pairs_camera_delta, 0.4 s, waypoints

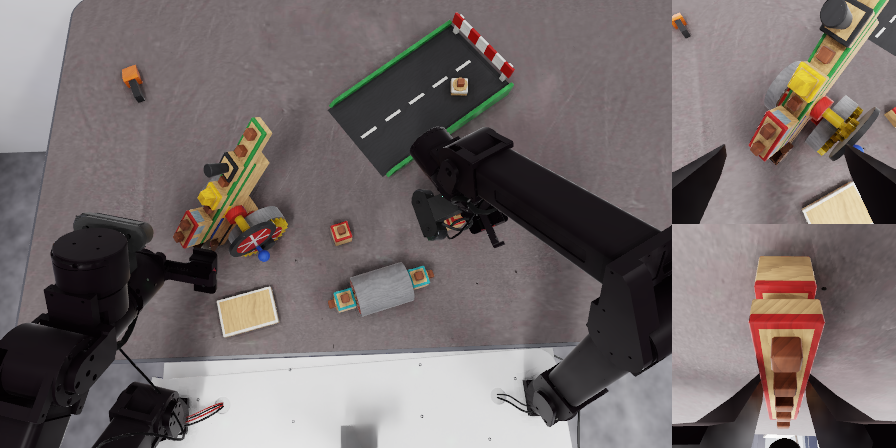R 261 -36 752, 48 12 87, -29 -91 28, 31. L -222 23 596, 12 -43 89, 98 17 -5, 90. Camera 765, 0 -30 -95

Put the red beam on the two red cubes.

R: position x=-1 y=+6 z=+11 rotation rx=-0.3 ry=+0.0 rz=-0.3 grip=-31 | L: position x=+0 y=+0 z=+0 rotation rx=+0.1 ry=+0.0 rz=-0.2 grip=+1
